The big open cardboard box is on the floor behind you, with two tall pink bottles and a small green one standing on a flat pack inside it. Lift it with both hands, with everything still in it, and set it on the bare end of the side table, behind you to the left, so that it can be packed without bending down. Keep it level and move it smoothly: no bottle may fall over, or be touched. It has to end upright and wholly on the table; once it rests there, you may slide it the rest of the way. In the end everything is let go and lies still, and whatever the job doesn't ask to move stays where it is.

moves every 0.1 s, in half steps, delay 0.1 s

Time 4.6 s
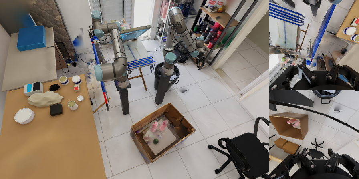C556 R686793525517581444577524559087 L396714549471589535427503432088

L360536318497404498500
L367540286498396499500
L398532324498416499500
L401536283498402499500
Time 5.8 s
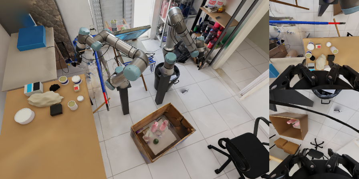C556 R686792525518581445577524559087 L367726470457589483540502408088

L562530267497404505500
L587530262497400505500
L575524312497420505500
L597526307497414505500
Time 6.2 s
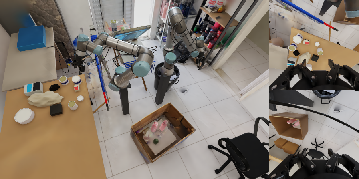C556 R686792525518581445577524559087 L374729442465588466573503432088

L614524311494414505500
L630526313494412505500
L638524326494414505500
L634522349494422505500
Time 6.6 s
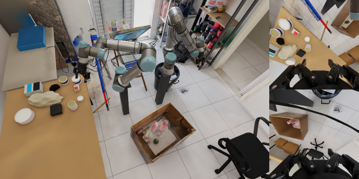C556 R686792525518581445577524559087 L387732420477586454592504461088

L617518381495436504500
L589512416496452502500
L558508447497470501500
L535504470499482502500
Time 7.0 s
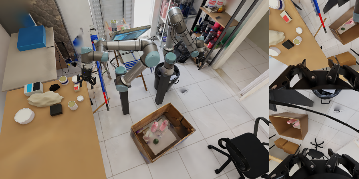C556 R686792525518581444577524559087 L400734406488585448599505485088

L517504485500490500500
L510504492
L505502496
hold
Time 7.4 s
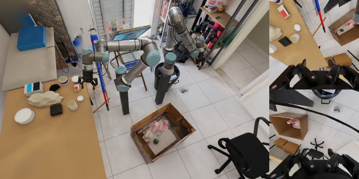C556 R686792525518581444577524559087 L402734404490585448599505489088

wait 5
L499504497
L505514486501498498500
L513532467502496494500
L525556442504492491500
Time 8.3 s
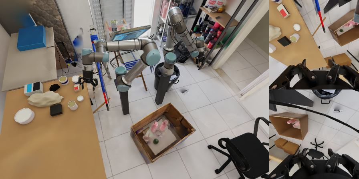C556 R686792525518581444577524559087 L403735403491585448599504490088

L542580417506488487500
L565604394509484487500
L593626374510480485500
L625646363513476485500
